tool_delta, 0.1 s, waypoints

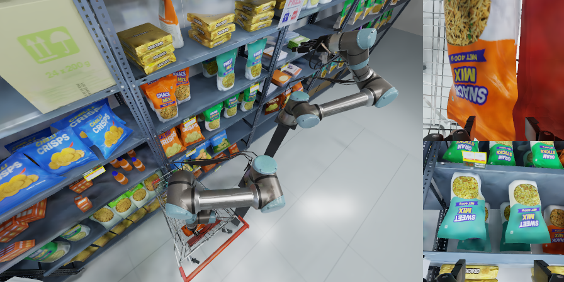R 470 451 971, -60 42 68, -75 1 -66, 79. L -144 1428 214, -4 99 -11, 66 -5 -75, 61. Camera 844, 0 81 59, 100 0 0

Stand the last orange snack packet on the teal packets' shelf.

R500499500500500500501 L502496523500500502499
